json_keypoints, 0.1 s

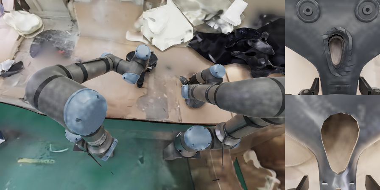R 421 -326 38, 29 28 -91, -74 67 -3, 88. L 438 7 121, 30 4 -95, 1 -100 -4, 66. Camera -172 -22 959, 46 1 -89, 6 -100 2
{"right": {"points": [385.3, -359.4, 147.6, 460.4, -361.9, 39.7, 380.7, -289.7, 36.2]}, "left": {"points": [401.9, 1.9, 235.2, 438.5, -35.8, 119.2, 437.9, 49.8, 122.8]}}

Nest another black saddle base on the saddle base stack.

{"right": {"points": [385.3, -358.6, 147.6, 444.9, -347.3, 38.9, 395.7, -302.8, 36.7]}, "left": {"points": [400.9, 2.1, 232.6, 437.6, -46.3, 116.1, 436.8, 60.8, 120.6]}}
